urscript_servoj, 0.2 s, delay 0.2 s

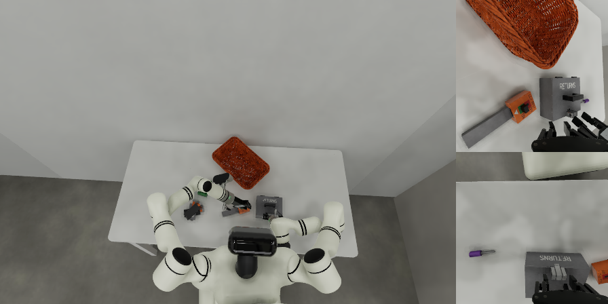R joints 48 92 -161 -125 20 94 -74, 281 -148 86, 45 -4 -89, 8 100 0, 40. L joints -53 -94 139 69 -104 -49 -24, 316 -28 106, -6 -62 -78, -7 -78 63, 19. Camera -90 48 1405, 48 1 -87, 0 -100 -1
servoj([0.8421, 1.6129, -2.8038, -2.1865, 0.3409, 1.6341, -1.2883]) # right
rq_move(86) # right
servoj([-0.9260, -1.6356, 2.4309, 1.1975, -1.8237, -0.8631, -0.4198]) # left
rq_move(174) # left

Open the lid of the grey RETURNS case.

servoj([0.8154, 1.6421, -2.7971, -2.1481, 0.3161, 1.6261, -1.3195]) # right
rq_move(84) # right
rq_move(172) # left
